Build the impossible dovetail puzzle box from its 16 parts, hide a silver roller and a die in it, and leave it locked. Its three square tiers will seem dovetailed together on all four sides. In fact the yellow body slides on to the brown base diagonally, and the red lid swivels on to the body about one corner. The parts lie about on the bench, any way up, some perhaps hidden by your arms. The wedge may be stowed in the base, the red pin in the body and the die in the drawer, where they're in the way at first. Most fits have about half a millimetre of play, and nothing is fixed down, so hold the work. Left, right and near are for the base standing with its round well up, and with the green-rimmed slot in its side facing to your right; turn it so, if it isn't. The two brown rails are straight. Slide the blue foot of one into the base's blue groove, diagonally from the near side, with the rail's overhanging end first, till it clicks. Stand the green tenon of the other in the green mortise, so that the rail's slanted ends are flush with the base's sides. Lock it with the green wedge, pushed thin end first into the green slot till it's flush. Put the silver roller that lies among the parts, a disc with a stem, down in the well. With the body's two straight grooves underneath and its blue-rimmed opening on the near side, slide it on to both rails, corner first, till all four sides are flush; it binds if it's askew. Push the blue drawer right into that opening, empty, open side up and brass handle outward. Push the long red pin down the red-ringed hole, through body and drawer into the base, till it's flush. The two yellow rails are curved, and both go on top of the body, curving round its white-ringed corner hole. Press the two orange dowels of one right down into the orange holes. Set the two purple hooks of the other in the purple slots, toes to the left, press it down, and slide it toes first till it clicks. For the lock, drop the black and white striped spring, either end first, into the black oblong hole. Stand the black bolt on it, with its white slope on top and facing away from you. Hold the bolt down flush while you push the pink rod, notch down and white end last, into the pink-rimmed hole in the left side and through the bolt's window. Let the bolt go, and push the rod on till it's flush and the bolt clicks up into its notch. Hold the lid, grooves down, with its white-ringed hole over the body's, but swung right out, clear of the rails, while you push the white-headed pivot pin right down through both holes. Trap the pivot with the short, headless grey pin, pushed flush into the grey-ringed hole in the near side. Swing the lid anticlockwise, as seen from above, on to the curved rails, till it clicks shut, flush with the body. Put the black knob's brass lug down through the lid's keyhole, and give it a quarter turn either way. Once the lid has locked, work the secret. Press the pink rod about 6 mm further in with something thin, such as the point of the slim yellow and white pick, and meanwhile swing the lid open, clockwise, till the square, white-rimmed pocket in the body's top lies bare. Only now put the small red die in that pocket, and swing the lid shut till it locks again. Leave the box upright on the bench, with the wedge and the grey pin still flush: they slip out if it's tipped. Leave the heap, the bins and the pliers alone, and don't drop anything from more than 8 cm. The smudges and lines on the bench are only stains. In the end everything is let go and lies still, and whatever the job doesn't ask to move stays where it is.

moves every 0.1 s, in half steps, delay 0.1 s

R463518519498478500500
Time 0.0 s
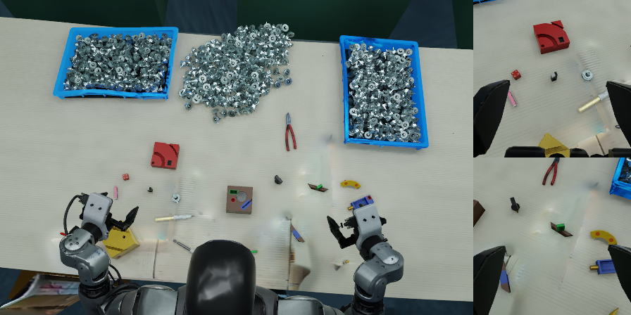C572 R566748297471560574594505533082e568742233 L431748304536558573591497458082e423747244

R427538536498456500500
R398550547498440498500
R389556543498436498500
R387556538498436496500
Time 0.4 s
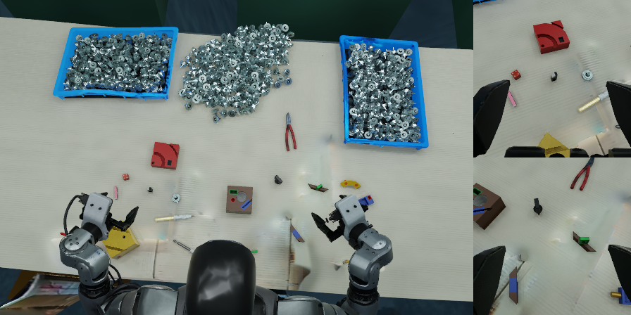C572 R554754303454561564584506554082e567743237 L431748304536558573591497458082e423747244

R384558534498436496500e496500549
R384560528499436494500e494498553
R383560522499436494500
R385564516499434492500
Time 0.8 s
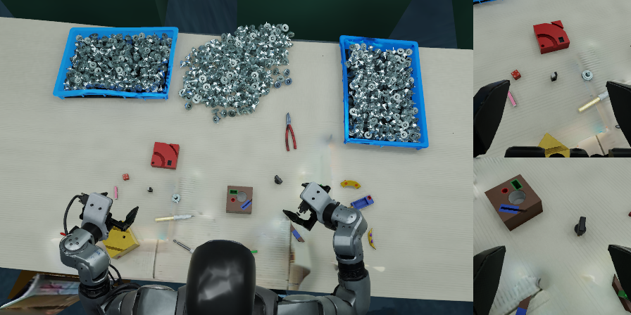C572 R535763309435563543558505581082e566744246 L431748304536558573591497458082e423747244

R389568511501434488500
R408568506501440486500
R424562502501446486500
R448546500501460488500
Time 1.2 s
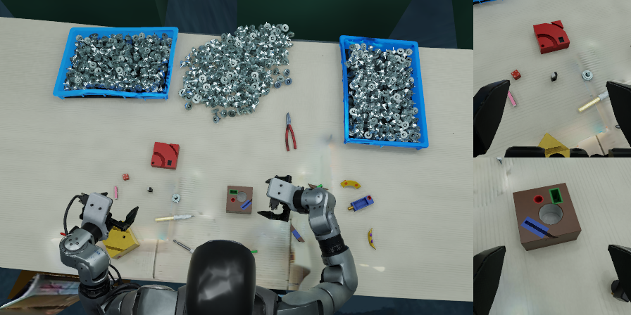C572 R517774311427566517525503597082e560745257 L431748304536558573591497458082e423747244

R464532501503470492500
R478516502504480496500
R484506503504486498500e498486518
R490498505504492498500e503486514
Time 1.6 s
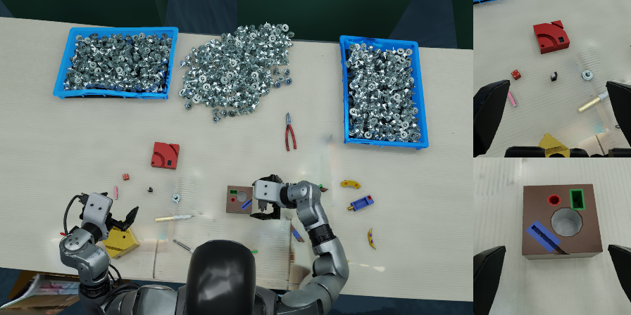C572 R511780310428569505509503600082e556745263 L431748304536558573591497458082e423747244

R492492505
R490490505
R493488507
R495486508
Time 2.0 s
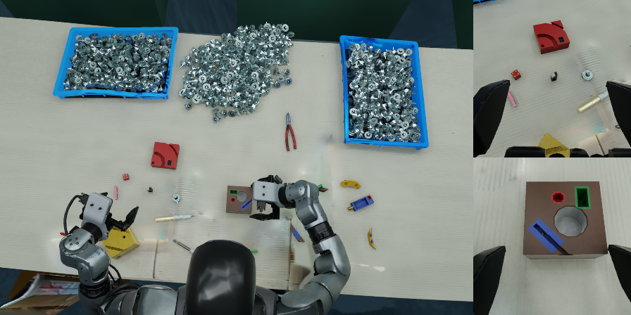C572 R511781310429570503507503600082e557744264 L431748304536558573591497458082e423747244

R495486508
R495486508
R495488506
R495486506
R495486506
R495486506
R495488508
R495488508
R497490506
R496492504
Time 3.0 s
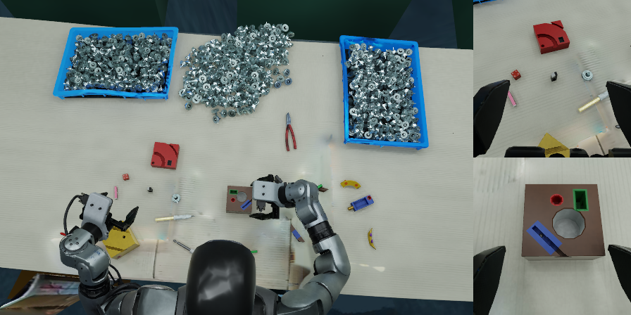C572 R510781310429570503507502600082e557744264 L431748304536558573591497458082e423747244

R496492504
R496492504
R496492504
R496492504
R496492504
R498494504
R500496504
R500496502
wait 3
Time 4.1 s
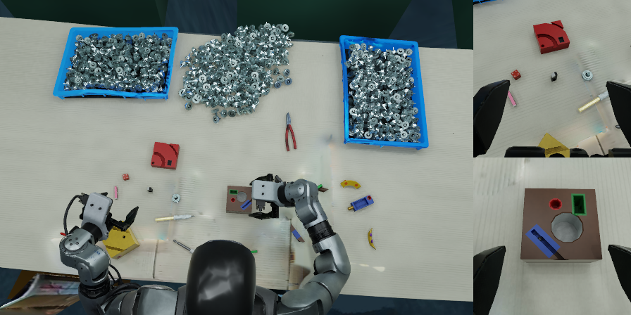C572 R510780311428570503506501600082e557743264 L431748304536558573591497458082e423747244

hold
R498504504
R497508508502500496500
R497508506
R498508502
R500506500
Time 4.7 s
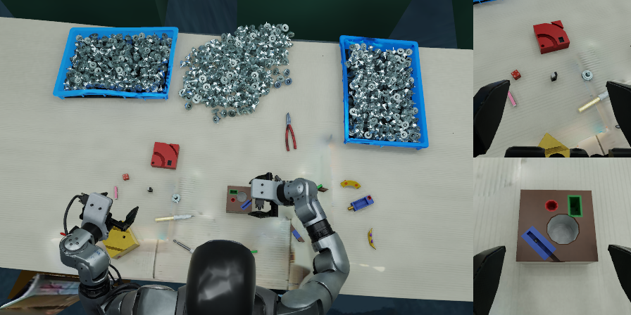C572 R510780312429570504507501600082e556743265 L431748304536558573591497458082e423747244

R500506500
R498504500
R498504500
R498504500
R498504500
R498504500
R498504500
R498504500
R498504500
R498504500
hold
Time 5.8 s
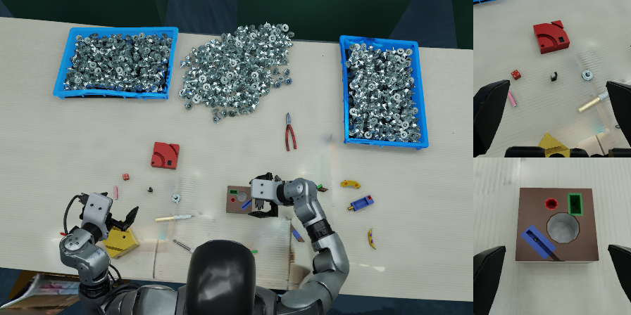C572 R510781312429570504507501600082e556743265 L431748304536558573591497458082e423747244

hold
R486514501
R476524500
R470530501
R476530502
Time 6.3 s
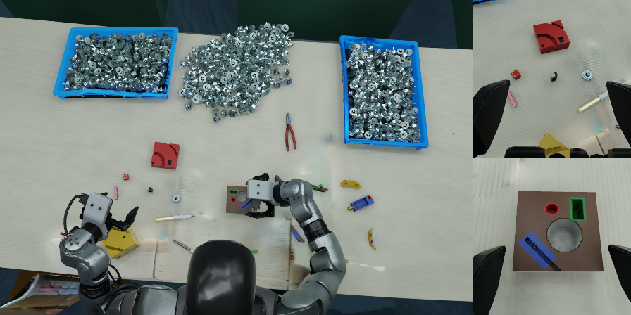C572 R507783312429570504506501600082e554744266 L431748304536558573591497458082e423747244

R486520501
R488518501
R488516499
R484516499
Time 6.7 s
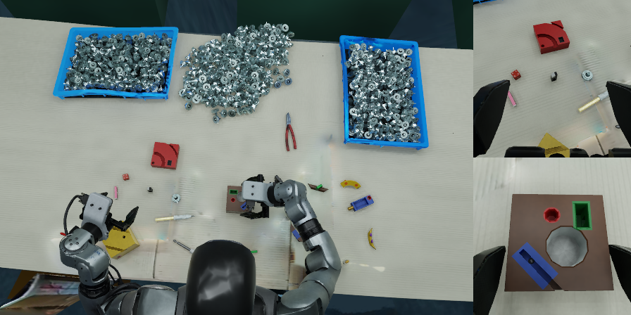C572 R504787312429570504507501600082e552746266 L431748304536558573591497458082e423747244

R492512501
R492510501
R492510499
R488512499
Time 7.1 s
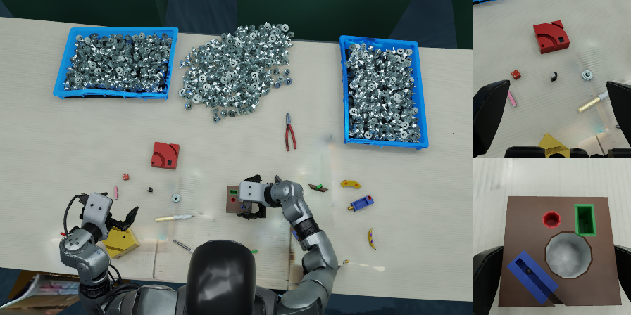C572 R502789312429571504507501600082e550746267 L431748304536558573591497458082e423747244

R488512499
R490512499
R494508499
R496504498
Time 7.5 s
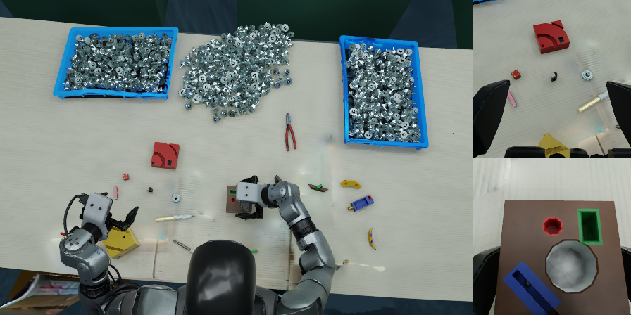C572 R500790312429571504507501600082e549747267 L431748304536558573591497458082e423747244

hold
hold
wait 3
R500500500500500500460
R500500500500500500460
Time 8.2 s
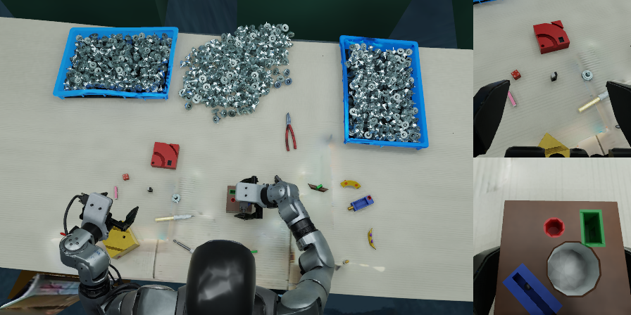C572 R500791312429571504507501600077e549747267 L431748304536558573591497458082e423747244

R500500500500500500460
R500500500500500500460
R500500500500500500460
hold
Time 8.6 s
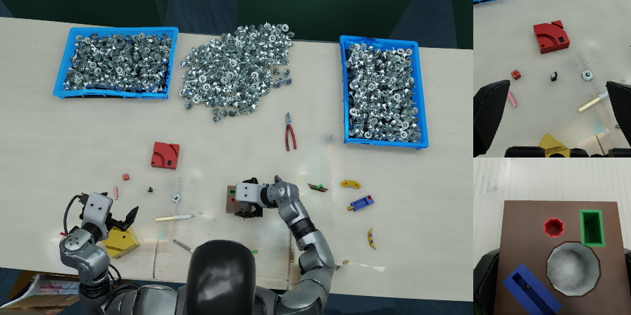C572 R500791312429571504507501600072e549747267 L431748304536558573591497458082e423747244

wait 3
R500474500
R500450500
R498452500
R490464503502498506490
R492478505502498506490
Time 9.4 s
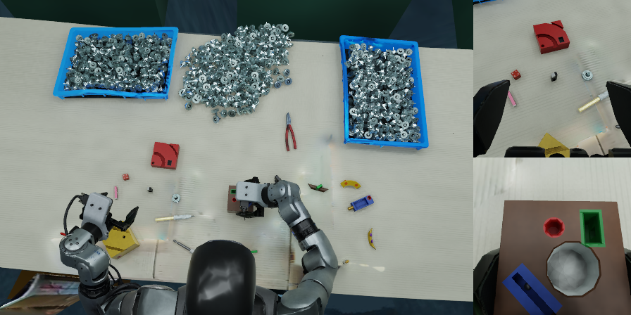C572 R501787311432573503507502600072e550746267 L431748304536558573591497458082e423747244

R495482506
R495482506502500506490
R495482508502500506490
R495482508502500506490
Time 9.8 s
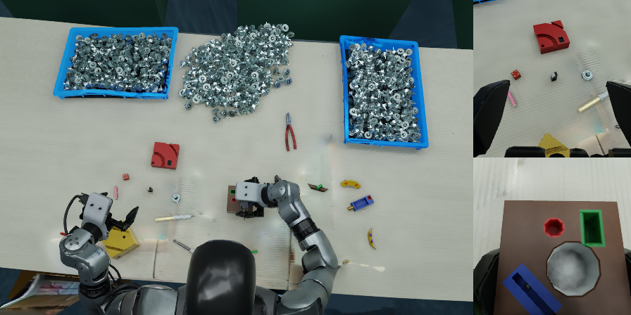C572 R501787311431573503507502600072e550746267 L431748304536558573591497458082e423747244

R495484506504498506490
R495484506502500506490
R493484507504500506490e500498502
R491484509505502508490e500498502
R485482513507506509490e500500500
R479480516509508513490e500502498
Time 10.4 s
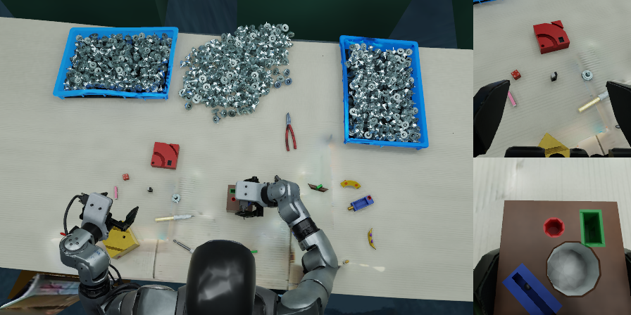C572 R500786312431572505508501600072e550746267 L431748304536558573591497458082e423747244

R475478518509512515490e498504496
R470476521510514519490e498506496
R466472523512518521490e498506494
R464470527514524523490e498506494
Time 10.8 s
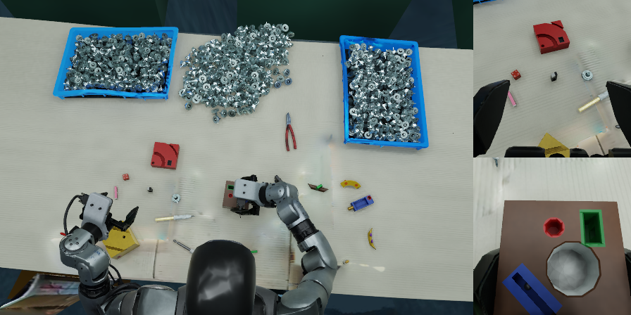C572 R498785315428568513516498599072e550747266 L431748304536558573591497458082e423747244

R462468527514526525490e497508492
R462466527512528525490e495508492
R466462529512530525490e495510492
R470462529510534525490e495510490
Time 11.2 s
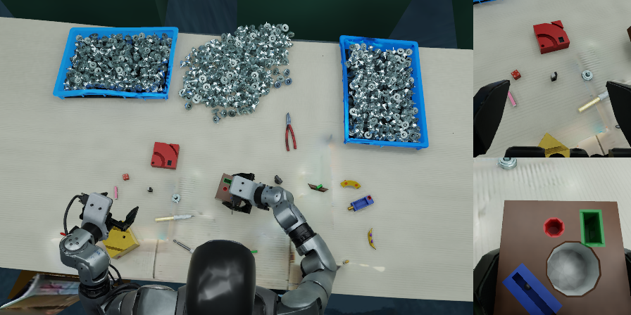C572 R493783319425559530534495594072e550748265 L431748304536558573591497458082e423747244

R474464526508536525490e495510488
R478464524508538525490e495510488
R482466522506538524490e495512488
R488468519504540522490e493512487
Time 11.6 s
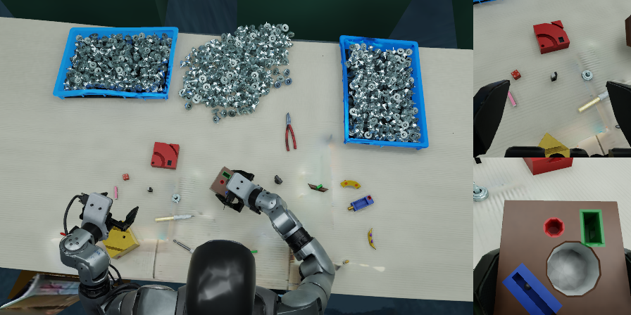C572 R491780324429551549555496583072e549750262 L431748304536558573591497458082e423747244

R493472515502540520490e493512487
R497474508500540518490e493510487
R500480504497540516490e495510486
R502482498495540514490e493510487
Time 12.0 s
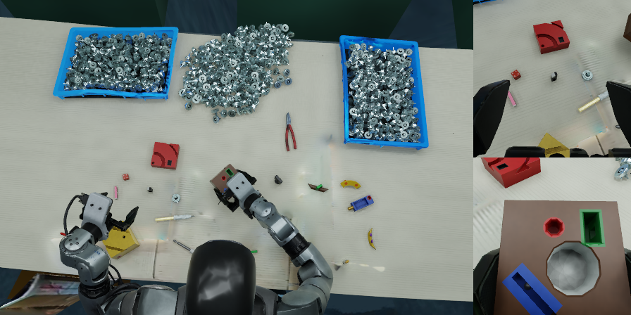C572 R493780326441548565575502566072e548752260 L431748304536558573591497458082e423747244

R505488494493540513490e493510487
R507490487491538511490e493510485
R510494481491536507490e493510485
R510496477488532505490e493510485
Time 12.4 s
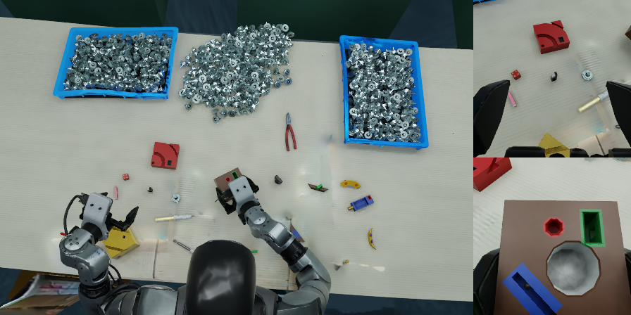C572 R496781324458551575589507545072e547754257 L431748304536558573591497458082e423747244

R512498473488530503490e493508487
R509498469488528501490e493508487
R511498465488526499490e493508487
R509498463488522497490e493508487
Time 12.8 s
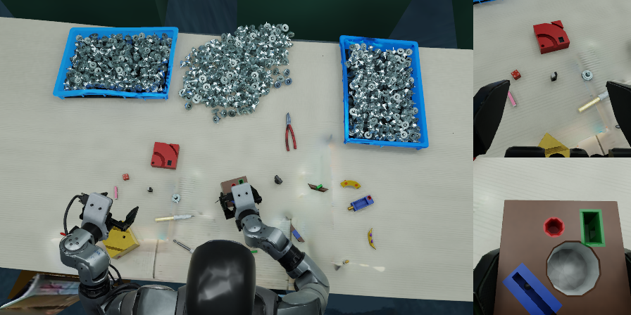C572 R500784319474559577596507527072e546755255 L431748304536558573591497458082e423747244

R509498463488520497490e493508487
R509496465490518497490e493506489
R507496465490514497490e495506488
R505496467490512497490e495506490
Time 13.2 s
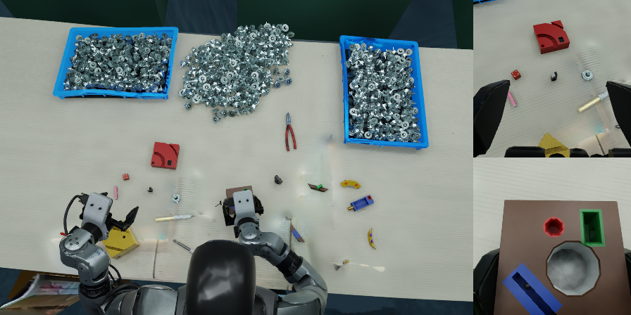C572 R504785313487566574599504514072e545756252 L431748304536558573591497458082e423747244

R503496470492510497490e493504491
R502496474494508499490e495504490
R500494478496506498490e497504492
R496494482e496502494
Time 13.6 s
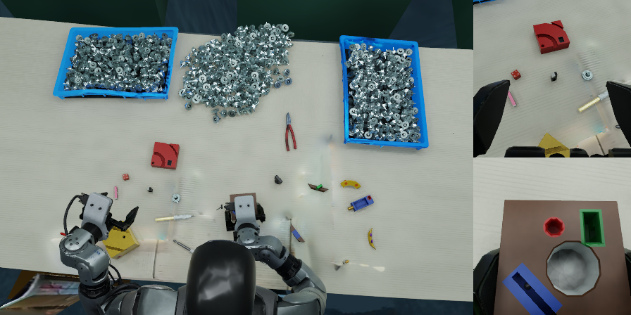C572 R506785308495570571600500507072e545757251 L431748304536558573591497458082e423747244

R495494486498502502490e496502496
R493494491e498502496
R492494497
R490494497
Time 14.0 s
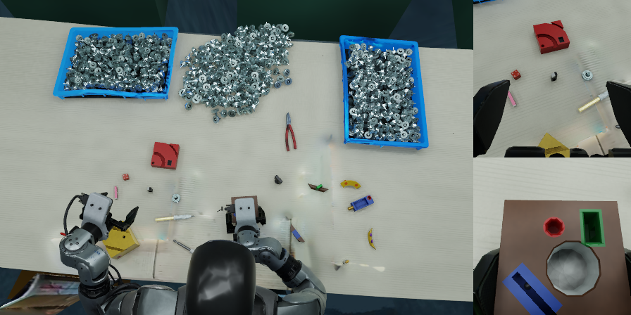C572 R507785306497571570600499505072e544757251 L431748304536558573591497458082e423747244

R492494499
R492494499
R492494499
R492494499
R492494499
R492494499
R492494499
R496496498
R498510498
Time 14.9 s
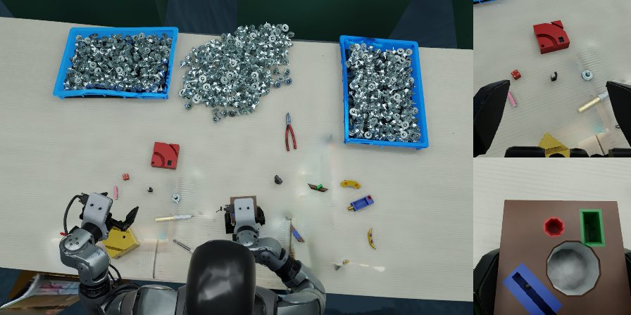C572 R506785306496571570600500506072e544757250 L431748304536558573591497458082e423747244

R498520500
R500526500
R506518503
R504514502
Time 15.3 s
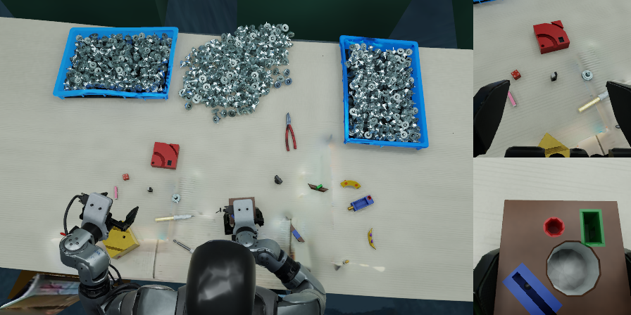C572 R505787306495571570600501506072e544757250 L431748304536558573591497458082e423747244

R504514502
R504516502
R504518502
R506516501
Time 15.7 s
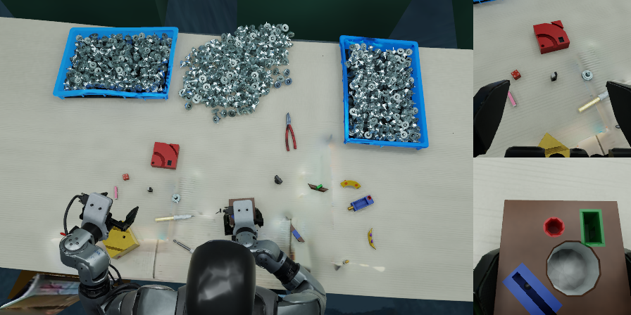C572 R505789306495571570600501506072e544757249 L431748304536558573591497458082e423747244

R506514501
R504508502
R504506500
R504506500
